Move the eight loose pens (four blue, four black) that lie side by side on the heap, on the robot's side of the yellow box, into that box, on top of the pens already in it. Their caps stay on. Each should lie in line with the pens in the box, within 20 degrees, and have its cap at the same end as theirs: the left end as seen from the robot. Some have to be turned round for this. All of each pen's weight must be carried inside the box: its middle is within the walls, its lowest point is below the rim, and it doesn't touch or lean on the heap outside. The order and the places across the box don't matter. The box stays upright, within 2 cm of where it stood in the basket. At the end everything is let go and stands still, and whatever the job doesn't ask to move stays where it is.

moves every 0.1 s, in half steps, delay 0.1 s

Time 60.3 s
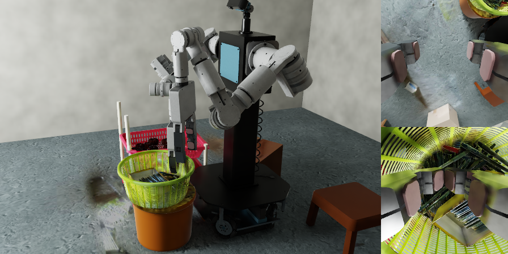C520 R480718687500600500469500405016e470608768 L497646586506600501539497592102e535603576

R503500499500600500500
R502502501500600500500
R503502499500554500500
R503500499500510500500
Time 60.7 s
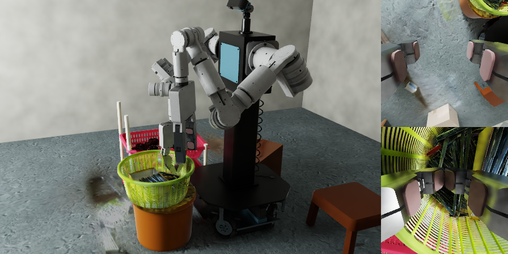C520 R480718687500600500414500448016e473611768 L497646586506600501539497592102e535603576

hold
hold
R501514498e504508501
R499542497e512518502
R498548499e514520503
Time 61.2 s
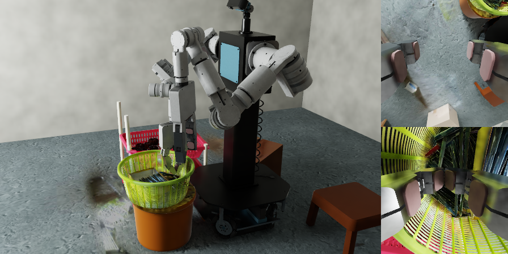C520 R480721687500600500413500451016e473612768 L497646586506600501539497592102e535603576

R501524503e507512505
R502506501
hold
hold
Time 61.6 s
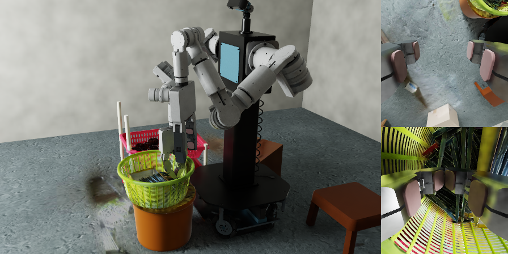C520 R480725687500600500413500451016e475615768 L497646586506600501539497592102e535603576

hold
R509490499501510498500
R516482497502522494500
R519482494502524494500
R519482494502524494500
R511492498501514496500
